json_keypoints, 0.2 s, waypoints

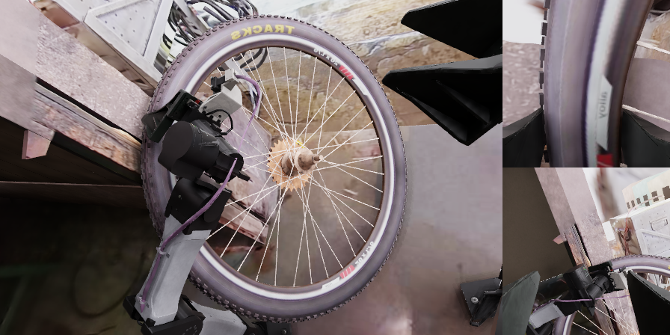R 147 -219 703, 51 65 56, 86 -38 -35, 87. L 347 192 532, 84 53 2, 9 -10 -99, 64. Camera -70 -179 968, 48 37 -80, -12 -87 -47
{"right": {"points": [85.8, -297.3, 636.3, 101.6, -198.9, 722.1, 193.4, -239.5, 684.8]}, "left": {"points": [245.9, 127.4, 529.8, 351.0, 187.3, 490.7, 343.5, 195.9, 574.0]}}

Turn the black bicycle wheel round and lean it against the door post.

{"right": {"points": [87.4, -298.9, 636.8, 105.1, -201.6, 723.4, 195.9, -240.5, 682.3]}, "left": {"points": [229.9, 142.8, 540.0, 334.8, 202.6, 521.6, 329.1, 209.1, 565.9]}}
